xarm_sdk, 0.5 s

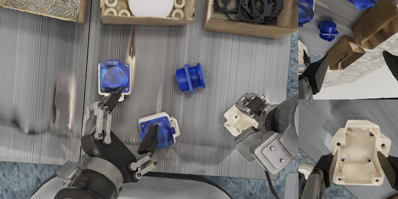R 280 -190 62, -2 0 -100, 65 76 -2, 60. L 280 31 203, 64 -29 -72, 65 71 29, 77. Camera 310 37 712, -3 -4 -100, 12 -99 4
right.set_servo_cartesian([279.8, -189.8, 62.1, -179.1, -1.1, 139.4])
right.set_gripper_position(507)
left.set_servo_cartesian([279.7, 30.8, 202.9, 158.0, 39.5, 123.1])
left.set_gripper_position(650)

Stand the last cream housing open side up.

right.set_servo_cartesian([276.2, -193.3, 57.4, -180.1, 0.1, 141.4])
right.set_gripper_position(386)
left.set_servo_cartesian([279.5, 31.0, 202.7, 158.1, 39.5, 123.1])
left.set_gripper_position(652)
